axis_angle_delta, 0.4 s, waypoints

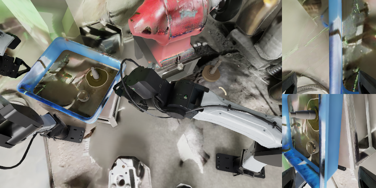R 135 114 278, 27 69 -67, -12 -67 -73, 74. L 173 519 284, 45 -4 -89, -21 -98 -6, 73. Camera -88 15 806, 40 7 -91, 18 -98 0

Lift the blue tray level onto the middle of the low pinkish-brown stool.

right position: 1.8 -0.8 -0.4; rotation: -0.23 -0.50 -0.84 6.7; gripper: 7.4
left position: 1.0 -0.8 -0.8; rotation: -0.94 -0.30 -0.18 6.0; gripper: 7.3
